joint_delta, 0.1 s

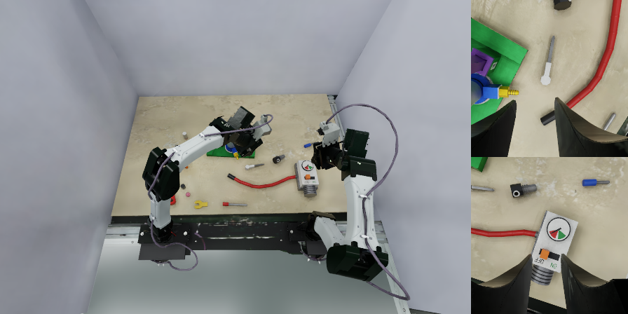R joints -12 53 56 -52 -23 -24, 240 -305 215, 68 25 -69, 35 -94 -1, 30. L joints -45 111 97 -42 12 18, 316 -47 149, 22 -53 -82, -92 -40 1, 42. Camera -163 8 966, 48 0 -88, -1 -100 -1

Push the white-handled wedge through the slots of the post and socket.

R500500500500500500499 L503475425604540538499
